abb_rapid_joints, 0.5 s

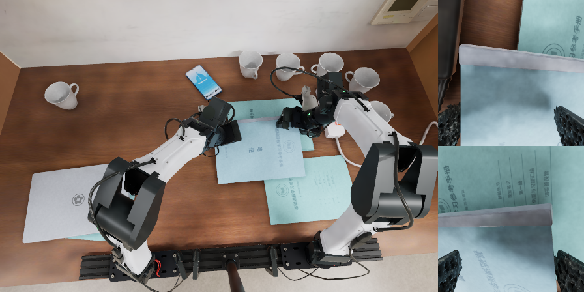R joints -6 110 76 -46 -21 6, 396 -229 72, 21 34 -92, -12 -92 -37, 84. L joints -33 114 75 -26 5 -42, 381 -9 55, 32 -32 -89, 9 -93 36, 84. Camera 66 25 789, 36 -2 -93, -6 -100 -1
T_ROB_R: MoveAbsJ [-6.3,109.7,76.3,-46.2,-21.2,5.7], vmax, fine, tool0;
T_ROB_R: g_MoveTo 84.3;
T_ROB_L: MoveAbsJ [-32.6,113.8,75.0,-25.8,5.0,-42.2], vmax, fine, tool0;
T_ROB_L: g_MoveTo 84.4;

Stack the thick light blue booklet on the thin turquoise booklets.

T_ROB_R: MoveAbsJ [-7.1,117.6,88.6,-50.6,-32.0,2.3], vmax, fine, tool0;
T_ROB_R: g_MoveTo 84.2;
T_ROB_L: MoveAbsJ [-34.3,121.3,88.9,-27.5,10.0,-42.9], vmax, fine, tool0;
T_ROB_L: g_MoveTo 84.0;
